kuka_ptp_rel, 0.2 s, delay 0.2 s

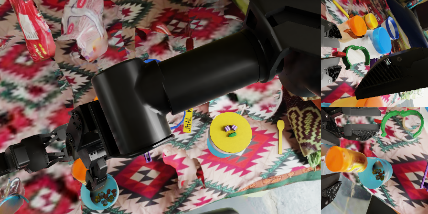R joints -95 -11 95 -108 113 -57 -23, 294 157 203, -14 39 -91, -94 -34 0, 51. L joints -41 70 -79 -95 33 -25 -30, 392 151 127, 25 -86 -44, -96 -15 -25, 18. Camera 158 6 865, 34 -8 -94, -23 -97 0

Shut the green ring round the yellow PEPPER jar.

R: PTP_REL {A1 -0.18, A2 -0.20, A3 1.65, A4 1.12, A5 2.57, A6 2.90, A7 -2.66}
R: GRIP(10.0)
L: PTP_REL {A1 -0.76, A2 -1.48, A3 0.15, A4 2.64, A5 0.07, A6 -1.34, A7 -2.64}
L: GRIP(19.3)
